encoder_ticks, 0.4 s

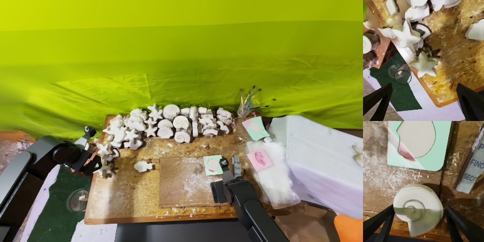R joints 19 9 23 -93 -4 -11 60, 308 -136 50, 20 5 -98, 21 -98 0, 75. L joints -9 -35 0 89 33 -27 -74, 388 371 136, 8 -8 -99, -43 -90 4, 92. Torso joints 180. Base. Camera 218 24 727, 50 1 -87, 0 -100 -1
2266,2150,2305,985,1998,1918,2729,75,1949,1653,2052,3059,2418,1745,1205,92,180,0,0,2048

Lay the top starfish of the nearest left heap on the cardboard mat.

2272,2150,2299,915,2006,1905,2780,71,1949,1649,2042,3059,2427,1762,1213,92,180,0,0,2048
